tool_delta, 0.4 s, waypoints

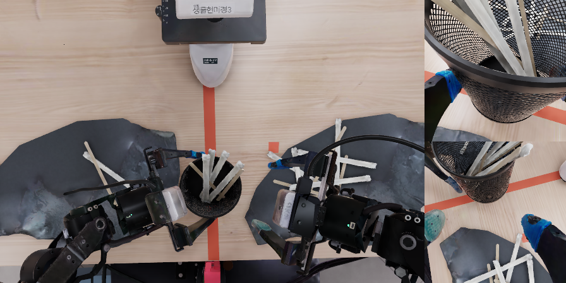R 77 566 -75, -72 67 16, 23 2 97, 80. L -5 624 -61, 89 36 30, 32 0 -95, 85. Camera 706, 0 100 1, 100 0 0

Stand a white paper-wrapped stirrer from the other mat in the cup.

R437549479500432494443 L499499494505501497459
